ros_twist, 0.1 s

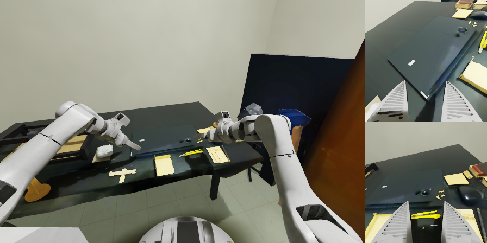R 428 -90 140, 73 38 -58, 31 -93 -21, 80. L 419 294 100, 60 -23 -77, -56 -81 -20, 91. Base. Camera -242 24 578, 89 0 -46, 0 -100 0

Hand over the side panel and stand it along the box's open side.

right_twist: {linear: {x: -0.067, y: 0.086, z: 0.011}, angular: {x: 0.09, y: 0.17, z: 0.26}}
right_gripper: {position: 0.073}
left_twist: {linear: {x: -0.104, y: 0.031, z: -0.042}, angular: {x: 0.25, y: 0.38, z: -0.52}}
left_gripper: {position: 0.086}
cmd_vel: {linear: {x: 0.000, y: 0.000}, angular: {z: 0.00}}
